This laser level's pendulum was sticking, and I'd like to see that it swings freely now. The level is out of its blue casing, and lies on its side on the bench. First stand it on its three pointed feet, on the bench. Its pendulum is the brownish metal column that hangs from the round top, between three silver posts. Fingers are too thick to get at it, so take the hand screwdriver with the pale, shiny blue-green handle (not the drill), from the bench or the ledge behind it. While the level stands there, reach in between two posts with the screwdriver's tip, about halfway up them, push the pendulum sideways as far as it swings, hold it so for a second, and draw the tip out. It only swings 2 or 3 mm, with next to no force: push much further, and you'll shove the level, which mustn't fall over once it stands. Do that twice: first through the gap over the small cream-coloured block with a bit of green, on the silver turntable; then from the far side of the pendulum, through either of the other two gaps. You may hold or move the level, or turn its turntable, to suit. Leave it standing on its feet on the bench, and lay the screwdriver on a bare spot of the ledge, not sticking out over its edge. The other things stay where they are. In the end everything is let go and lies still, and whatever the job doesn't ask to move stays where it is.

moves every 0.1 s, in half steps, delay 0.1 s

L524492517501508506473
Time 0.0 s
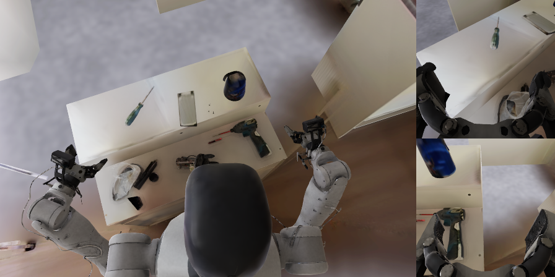C571 R590748349474526593596498528120e588774232 L396740319533526591594503465120e421766217

L548486535501514510473
L562480545502520512482e461484505
L541486528501512508500e460480484
L541496524499512510500
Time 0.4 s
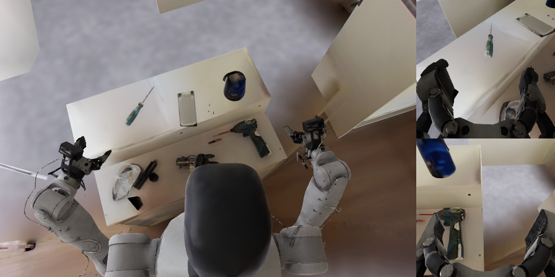C571 R590748349474526593596498528120e588774232 L404737325539527588590510457095e417764219

L554494532498516514500
L567484542502522514500e455478518
L543488526501514508500e460476500
L543500522499514510500
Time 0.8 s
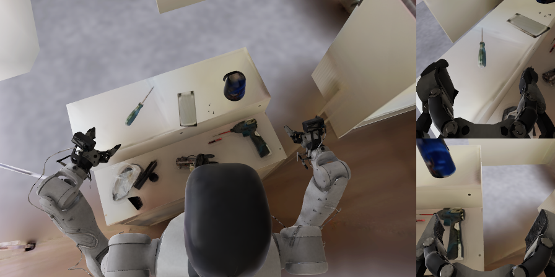C571 R590748349474526593596498528120e588774232 L414735331546530584584517448095e410761221

L556502530498516514500
L570494536500522514500
L543494522501514508500e468478514
L544500520501512510500e466474511
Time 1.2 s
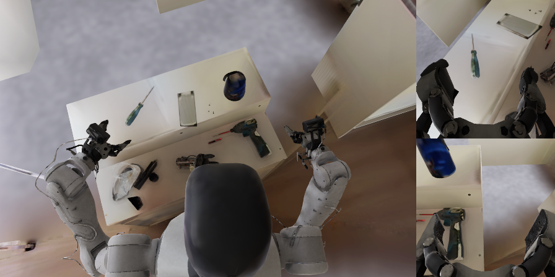C571 R590748349474526593596498528120e588774232 L424734336552534578576524439095e405757226

L557510524498518516500
L569506528498522516500
L567508526500520516500
L570514522499522518500e469468536
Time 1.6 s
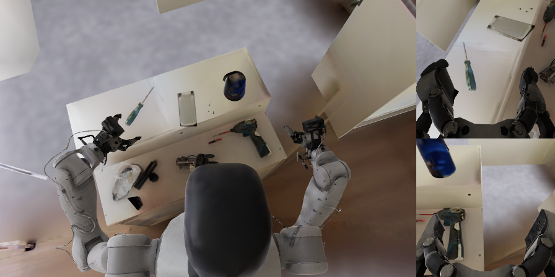C571 R590748349474526593596498528120e588774232 L435736341557541571565531430095e399752232

L568516520498522516500e463460533
L563524515496520518500
L567528511496520518500
L565526509498520516500
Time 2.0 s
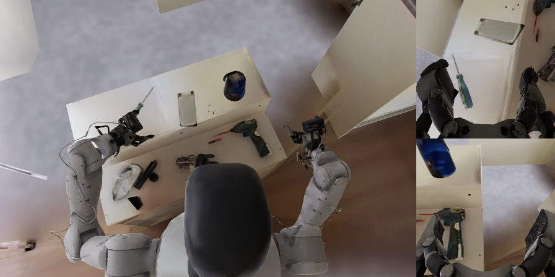C571 R590748349474526593596498528120e588774232 L448740344562549562550536421095e395747239

L562530505498520516500e483470534
L563536501496520516500e481466534
L559542498496520518500
L559544494496520516500
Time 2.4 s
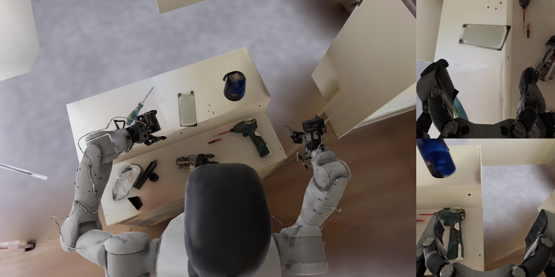C571 R590748349474526593596498528120e588774232 L459747345563558552534539415095e393743246

L558546492496518516500e501486535
L558550488494518515500e497480534
L533532493496512512500
L530534488497512510500
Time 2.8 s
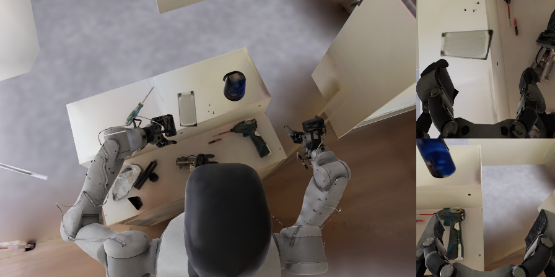C571 R590748349474526593596498528120e588774232 L469756343563565543520539410095e394741253

L537548483494514513500e501488522
L548560476492516515500e502486529
L526536487495510509500
L525536483493510507500
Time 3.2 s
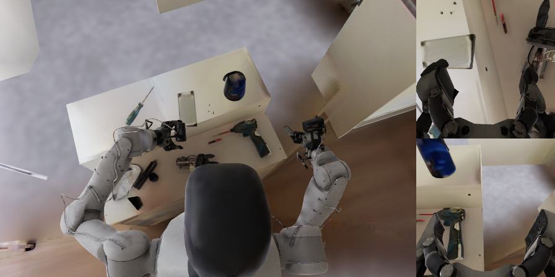C571 R590748349474526593596498528120e588774232 L475764340561571535510537408095e394740256

L528550476493512509500
L537564469490516511500e503490521
L523542481493510507500e491474519
L509542479493508509500
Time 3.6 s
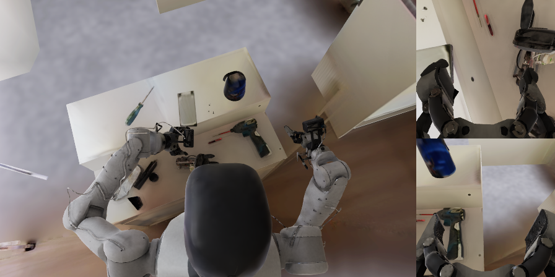C571 R590748349474526593596498528120e588774232 L480773335559576527500533406095e396740259

L508554471488512510500
L515566462484514510500
L513540478491508505500e498484516
L496538473487510504500e488472512
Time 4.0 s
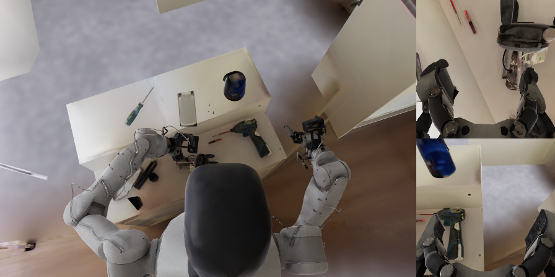C571 R590748349474526593596498528120e588774232 L482783330556581517492526404095e396738261

L476544468483512506500
L476546468479510505500
L486528482488506502500
L479510493490504501500e481448518
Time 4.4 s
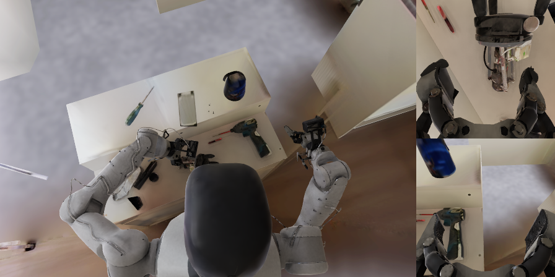C571 R590748349474526593596498528120e588774232 L479790324555583503484514402095e394732264

L471502494490504499500e475430521
L462502501492502501500
L468502498492502501500
L478502497492502501500e492450517
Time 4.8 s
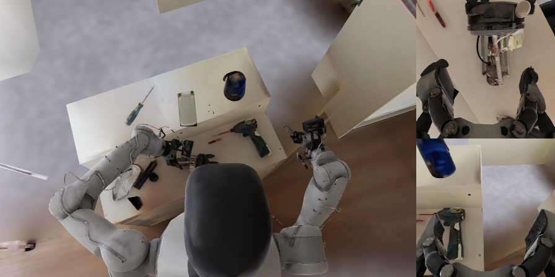C571 R590748349474526593596498528120e588774232 L475790322557582495481507402095e391723266

L480502499494502501500
L482502501
L482502499496502501500
L484500498e500462514
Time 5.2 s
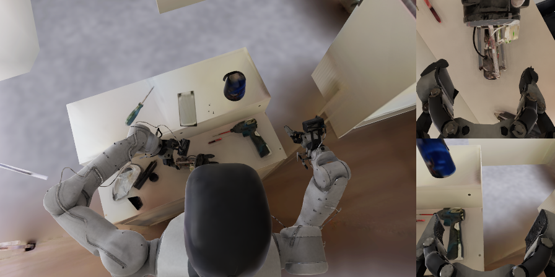C571 R590748349474526593596498528120e588774232 L472790322558581491480503402095e390716269

L482502499496502501500
L488502500
L494502501
hold
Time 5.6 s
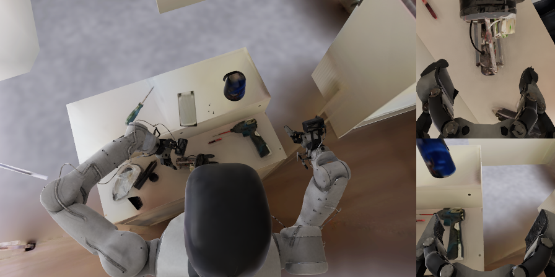C571 R590748349474526593596498528120e588774232 L470790322557581490479502402095e390712270

hold
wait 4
L517524494
L536548487
L543560480
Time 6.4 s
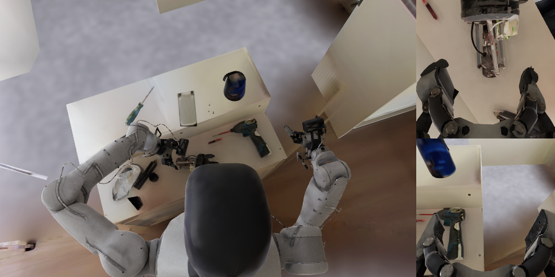C571 R590748349474526593596498528120e588774232 L473794321557582490480502402095e391713272

L524538485
L519532491e516498518
L521534495e517496523
L519534493
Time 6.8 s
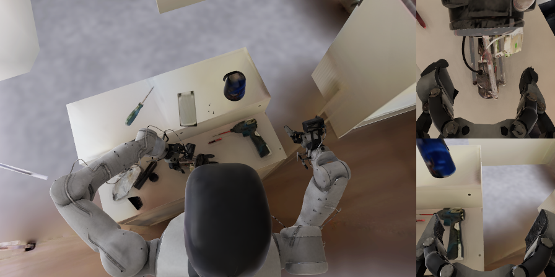C571 R590748349474526593596498528120e588774232 L478801319558581489480502402095e394715274

L517528496
L515524496
L509516495
L506512497e509490511
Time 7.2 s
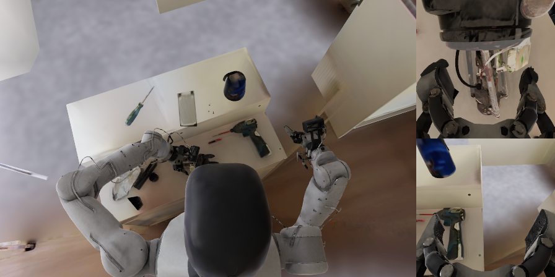C571 R590748349474526593596498528120e588774232 L482806319557581489479502402095e397716277

L506512497e510488514
L504512499
L506510499
L508510499
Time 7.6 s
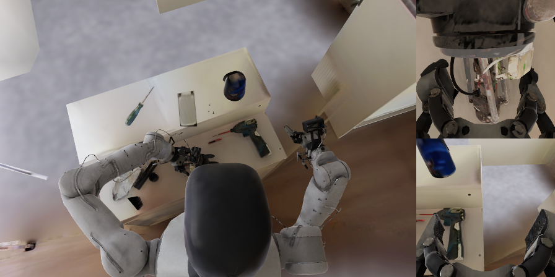C571 R590748349474526593596498528120e588774232 L483808318557581489479502402095e399716279

L506512497
L502510498e509492511
L500506498e507490509
hold
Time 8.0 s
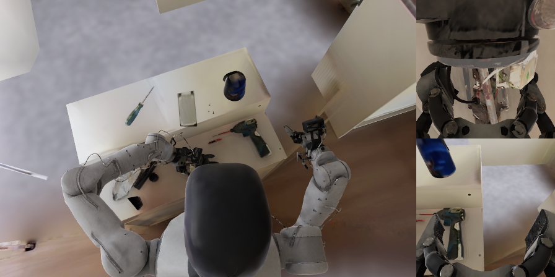C571 R590748349474526593596498528120e588774232 L484810318557581489479501402095e400715280

hold
hold
R500500500500500500472 L500500500500500500460
R500500500500500500472 L500500500500500500460
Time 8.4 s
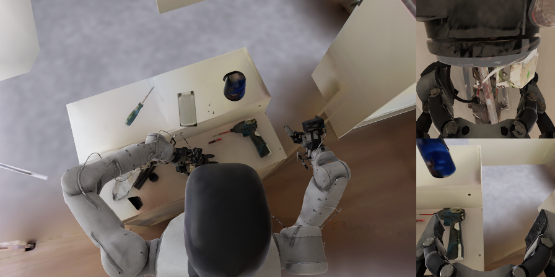C571 R590748349474526593596498528111e588774232 L484810318557582489479501402083e400715280

R500500500500500500482 L500500500500500500460
L500500500500500500460
L500500500500500500460
L500500500500500500460
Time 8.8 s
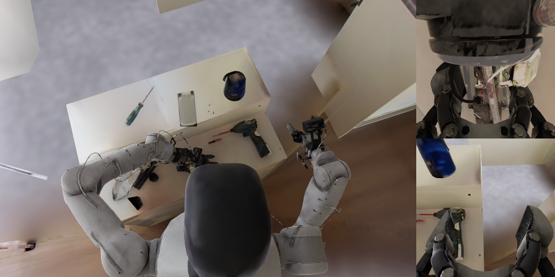C571 R590748349474526593596498528093e588774232 L484810318557582489479502402063e400714281

L500500500500500500460
L504470499500498514490
L508442497500496528490
L514448500504500517490
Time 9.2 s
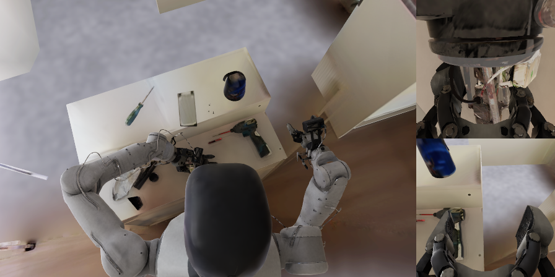C571 R590748349474526593596498528093e588774232 L483807317550586489482498402063e400713281

L520468499493490505490
L515482492479476507490
L521486495475474505490
L519492497476474501490
